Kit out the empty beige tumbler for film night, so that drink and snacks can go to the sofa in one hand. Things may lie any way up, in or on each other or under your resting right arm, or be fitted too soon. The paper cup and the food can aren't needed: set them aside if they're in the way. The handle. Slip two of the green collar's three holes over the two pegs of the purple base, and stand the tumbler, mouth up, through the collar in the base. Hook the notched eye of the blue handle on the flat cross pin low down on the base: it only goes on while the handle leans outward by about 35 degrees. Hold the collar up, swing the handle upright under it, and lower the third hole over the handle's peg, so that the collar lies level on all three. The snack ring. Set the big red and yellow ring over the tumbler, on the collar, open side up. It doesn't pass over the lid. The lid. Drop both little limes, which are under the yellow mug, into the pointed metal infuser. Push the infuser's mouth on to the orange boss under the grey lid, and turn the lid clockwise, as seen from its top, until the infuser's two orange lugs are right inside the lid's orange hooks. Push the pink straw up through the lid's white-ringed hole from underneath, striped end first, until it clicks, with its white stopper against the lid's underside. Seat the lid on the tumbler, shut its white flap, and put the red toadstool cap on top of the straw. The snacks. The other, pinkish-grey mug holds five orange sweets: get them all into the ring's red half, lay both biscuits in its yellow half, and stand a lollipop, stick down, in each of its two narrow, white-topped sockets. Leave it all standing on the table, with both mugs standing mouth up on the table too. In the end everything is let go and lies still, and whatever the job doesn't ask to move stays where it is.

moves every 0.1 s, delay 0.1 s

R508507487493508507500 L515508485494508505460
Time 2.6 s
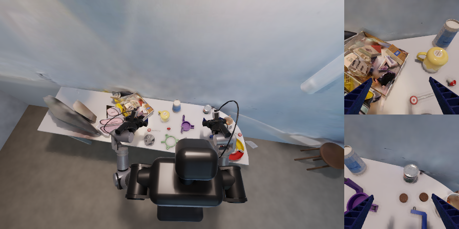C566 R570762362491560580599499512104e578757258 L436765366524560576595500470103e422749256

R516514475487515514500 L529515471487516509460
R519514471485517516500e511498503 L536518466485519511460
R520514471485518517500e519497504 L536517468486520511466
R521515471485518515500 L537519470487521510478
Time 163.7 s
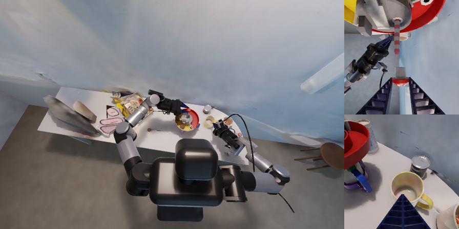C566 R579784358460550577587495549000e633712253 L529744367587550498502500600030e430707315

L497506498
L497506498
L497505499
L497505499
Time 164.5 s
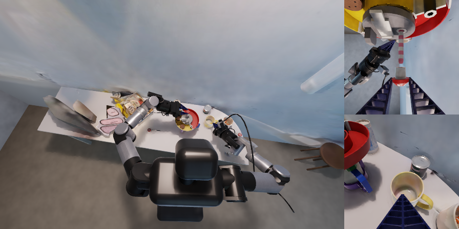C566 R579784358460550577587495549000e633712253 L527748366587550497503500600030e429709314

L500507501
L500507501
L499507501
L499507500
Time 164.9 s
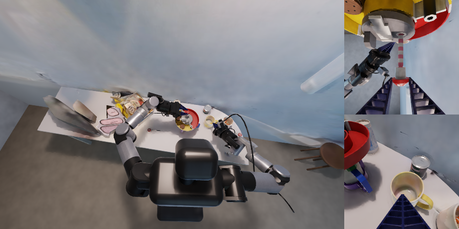C566 R579784358460550577587495549000e633712253 L527750366587549498503500600030e429710314

L499508500
L499508500
L499508500
L500505500
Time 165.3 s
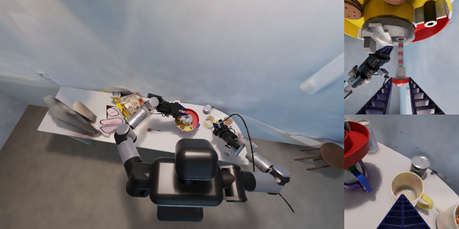C566 R579784358460550577587495549000e633712253 L527752366587549498503500600030e430711313

L500503500
L499503500
L499503500
L499502500
L499502500
L499502501
L499502501
L500502500
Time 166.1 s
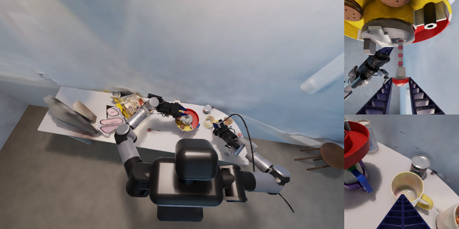C566 R579784358460550577587495549000e633712253 L527753366587549498502500600030e430711313

hold
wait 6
R500500500500500500540 L500501500500499500522
R500500500500500500540 L500500500500499500522
R500500500500500500540 L499500500500500500518
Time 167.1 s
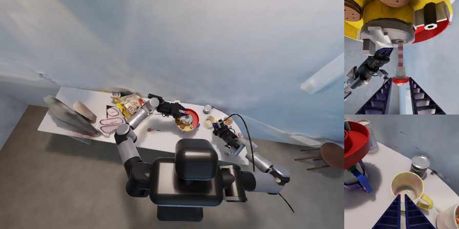C566 R579784358460550577587495549019e633712253 L527753366587549498502500600040e430711313

R500500500500500500540 L498500501
R500500500500500500540
R500500500500500500540
R500500500500500500530
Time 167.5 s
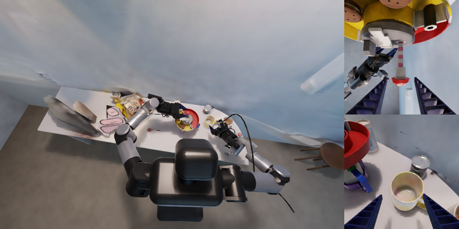C566 R579784358460550577587495549080e633712253 L527754366587549498502500600051e429712313

R500500500500500500516
R500500500500500500505
hold
hold
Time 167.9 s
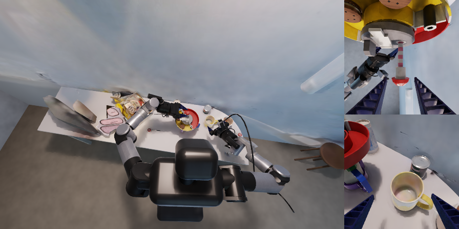C566 R579784358460550577587495549102e633712252 L527754366587549498502500600051e429711313

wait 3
R518502492501501503500 L484491500500500501500
R537503483503503505500 L467482499
R551508477503506505500 L456499498501500508500
R549507477504506505500 L456523492501502515500
R550508482507509506500 L456535489501502518500
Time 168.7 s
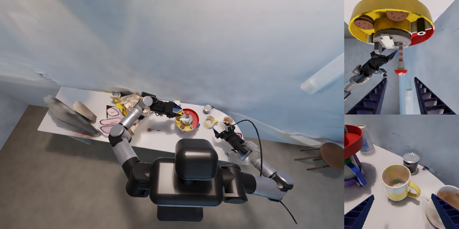C566 R592784352459543581589499545102e632711244 L513752366583556499502499600051e422707311

R552508487509512507500 L457534490501502518500
R545519500510515505500 L457535490501502518500
R538528513511515504500 L457534491501501518500
R525534522510513503500 L456535490501501518500
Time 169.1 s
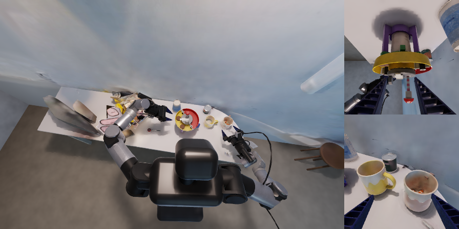C566 R610789350471527592595501530102e626722235 L495767362566575498505498600051e416702308

R521539526508513501500 L457534490501502518500e492500494
R510524516504507501500 L457534490501502518500e494502494
R503509504 L458534490500502517500
L456535490500502518500
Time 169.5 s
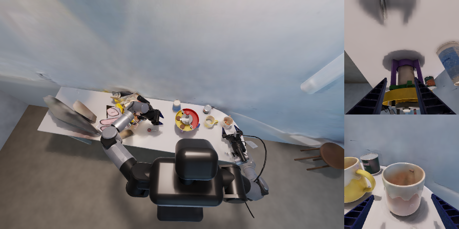C566 R617800357483518597598500517102e615738241 L476781359544590498508498600051e413701305

L456535490501501518500
L456533490501501518500
L457534490501502518500
L457534490501502518500
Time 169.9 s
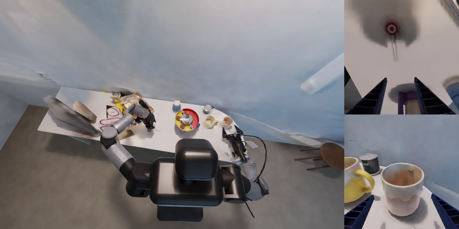C566 R617800357483518597598500517102e616738242 L460793356522598499509499600051e412701304

L457534490501502517500
L476521493500501510500e500510497
L494507496e499507497
L502500501
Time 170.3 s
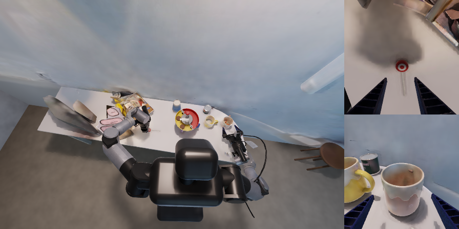C566 R617800357483518597598500517102e616738242 L444805352500600500512500599051e412704304

hold
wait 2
R499503512501497500500
R497506524501494500500
R497504528500496499500
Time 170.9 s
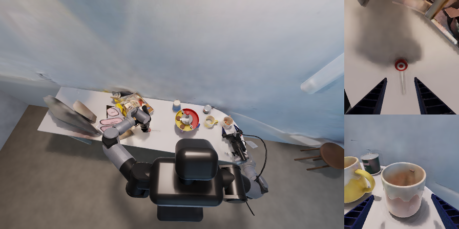C566 R616801360480517596598501520102e616738245 L444805352500600500512500599051e412704304

R497503525
R498502514
R499501505
hold
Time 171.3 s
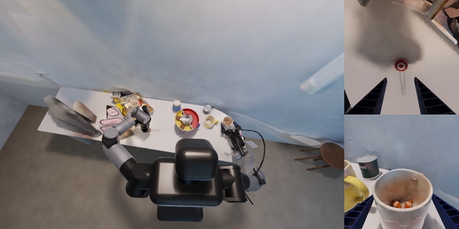C566 R615802367478518596597500522102e615739254 L444805352500600500512500599051e412704304

hold
hold
hold
R500499501500500500460
R500499500500500500460
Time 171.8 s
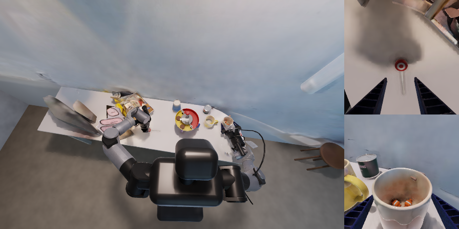C566 R615802367478518596598500522096e615739254 L444805352500600500512500599051e412704304

R500499500500500500460
R500499500500500500460
R500500500500500500460
R501500500500500500460
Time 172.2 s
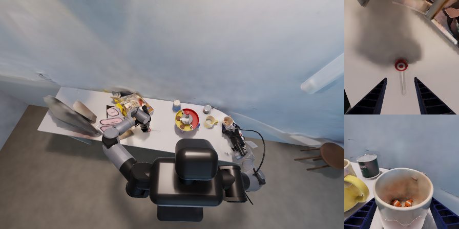C566 R615802367478518596597500522084e615739254 L444805352500600500512500599051e412704304

hold
hold
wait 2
R501481500
R501462500
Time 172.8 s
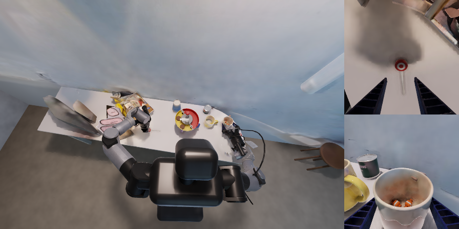C566 R615802367478519596598500522084e616738253 L444805352500600500512500599051e412704304

R493449502503498498490
R485449502504496495490
R471454501505494488490
R460457502507492481490
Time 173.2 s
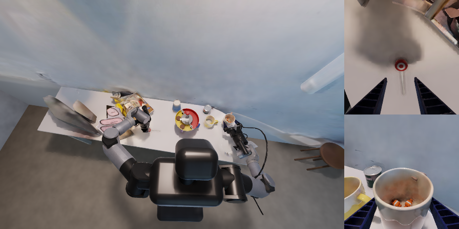C566 R612785367477519595597493525084e622731245 L444805352500600500512500599051e412704304

R451461502508490479490
R451463502508490478490
R449469501508490477490
R447473501508490477490
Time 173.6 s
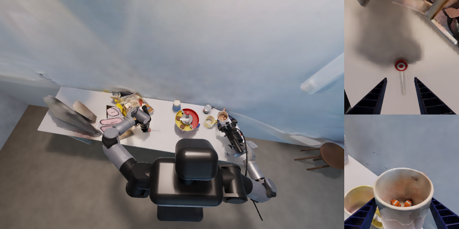C566 R594772368471519594585460535084e622731240 L444805352500600500512500599051e412704304

R447482501507489477490
R446486502508489477490
R447492502508489476490
R446495501508489476490
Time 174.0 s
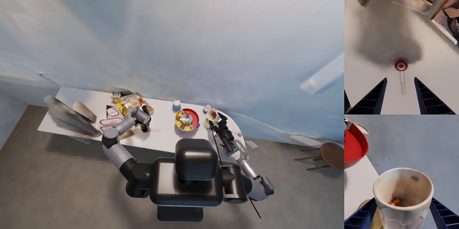C566 R577767368465522591563433540084e620733242 L444805352500600500512500599051e412704304

R467496501505493487490
R486495500502498498490
R499497501
R498496500
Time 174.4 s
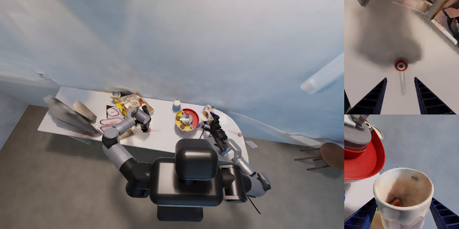C566 R564767368462524589544420541084e618735247 L444805352500600500512500599051e412704304

R499496500
R499496500
R499497501
R499497501
R499496501
R499496501
R499496501
R499496501
R499496501
R499496501
R499497501
R499498500
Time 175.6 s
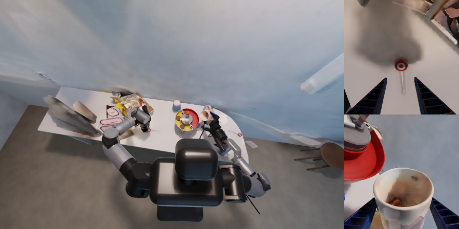C566 R563767368462524589544420540084e618736246 L444805352500600500512500599051e412704304

hold
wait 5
R496498499503499492490
R492496498507499485490
R488495497509500483490
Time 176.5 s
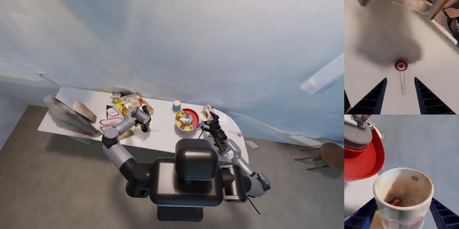C566 R563766368463524590539417539084e618736246 L444805352500600500512500599051e412704304

R489497497509500483490
R489498496508500483490
R490498497508500483490
R489497497508500484490
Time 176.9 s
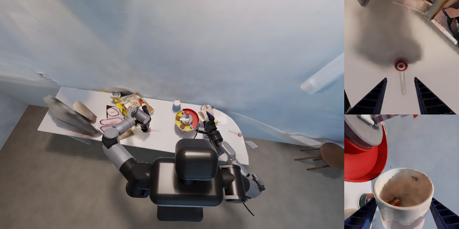C566 R559764367469520593512404525084e612741244 L444805352500600500512500599051e412704304

R490498497508500484490
R490499496506500486490
R492501497505500488490
R493500498505500489490
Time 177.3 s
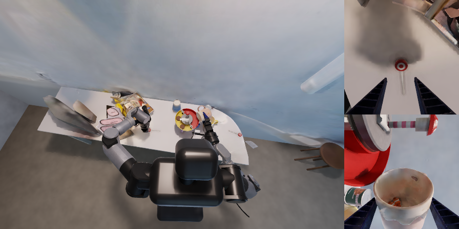C566 R555762367472517595492401515084e607745243 L444805352500600500512500599051e412704304

R493501497505500490490
R494501497504500491490
R495502498503500493490
R497501499503501493490
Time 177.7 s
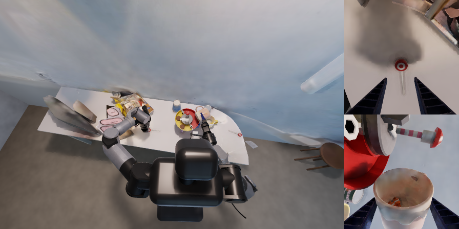C566 R552761366474513596477403507084e604747242 L444805352500600500512500599051e412704304

R497502498503500493490
R497502498503500494490
R497502498503500494490
R497501498502500494490
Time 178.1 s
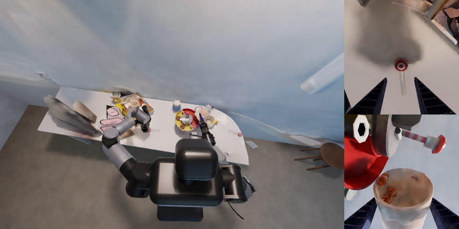C566 R551761365476510597466406502084e601749241 L444805352500600500512500599051e412704304

R497502498502500493490
R497501498503501493490e491504495
R497501498503501493490e490504494
R498501498503500494490
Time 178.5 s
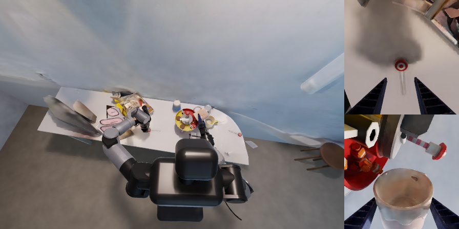C566 R549760365477509597458409498084e599749240 L444805352500600500512500599051e412704304

R498501499503500494490
R499502499501500496490
R500502499
hold
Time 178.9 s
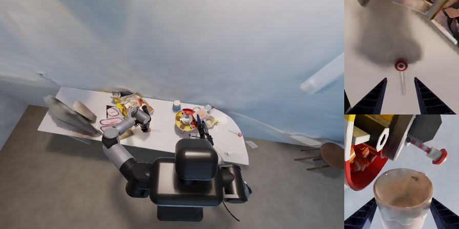C566 R548760364477507597451413495084e597750238 L444805352500600500512500599051e412704304

hold
hold
hold
hold
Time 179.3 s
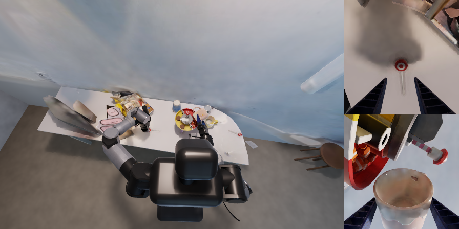C566 R549761364477507597451413495084e598750239 L444805352500600500512500599051e412704304

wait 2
R506502503495500512490
R512504505489500523490
R515501506488501525490
R514499506488500525490
R513500506488500525490
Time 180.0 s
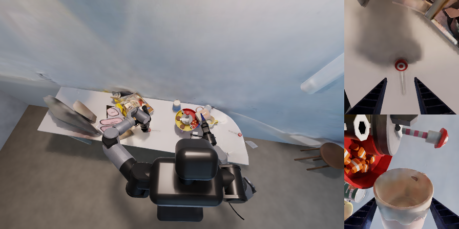C566 R552763365475514596476403508084e602748240 L444805352500600500512500599051e412704304

R515500506488500525490
R514501505488500525490
R515502505488500525490
R519503503489501525490
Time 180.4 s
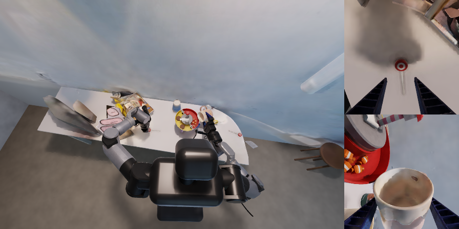C566 R558765367467522592519406529084e613741244 L444805352500600500512500599051e412704304

R524504503488502524490
R538507499488506524490
R548506496488510523490
R557510497489513523490
